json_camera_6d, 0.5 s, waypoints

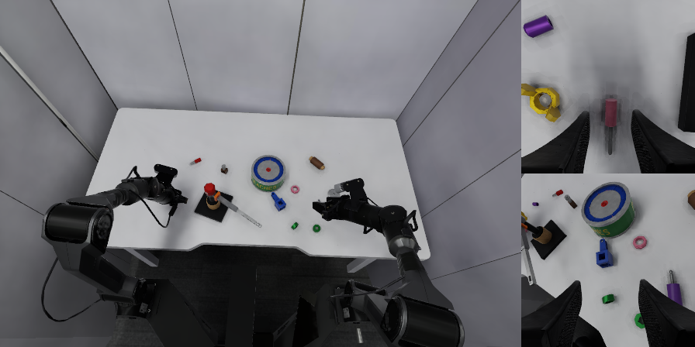R 186 89 836, -58 -10 81, 81 -18 55, 49. L -302 85 974, 6 23 97, 96 24 -12, 34. Camera 936, 2 -49 -87
{"right": {"position": [0.186, 0.089, 0.836], "rotation": [-0.089, -0.978, -0.189, 0.813, -0.181, 0.553], "gripper": 0.049}, "left": {"position": [-0.302, 0.085, 0.974], "rotation": [0.258, -0.944, 0.208, 0.964, 0.238, -0.117], "gripper": 0.034}}

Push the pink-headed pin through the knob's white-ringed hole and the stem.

{"right": {"position": [0.186, 0.089, 0.836], "rotation": [-0.089, -0.978, -0.189, 0.813, -0.181, 0.553], "gripper": 0.049}, "left": {"position": [-0.300, 0.092, 1.003], "rotation": [0.290, -0.945, 0.147, 0.954, 0.273, -0.127], "gripper": 0.034}}
